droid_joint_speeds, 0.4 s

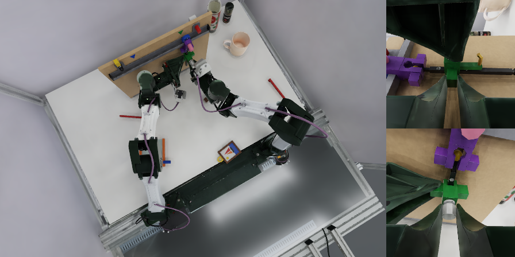R joints 30 106 54 52 26 -10, 486 -124 185, 100 5 2, 5 -99 16, 18. L joints -26 142 106 37 65 89, 518 -95 181, 0 -100 0, 0 0 -100, 14. Camera 166 55 958, 10 -6 -99, -49 -87 1

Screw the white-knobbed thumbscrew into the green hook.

[-0.06, -0.02, -0.04, 0.01, -0.03, 0.69, 1.00, 0.00, 0.00, 0.00, 0.00, 0.00, 0.00, 1.00]
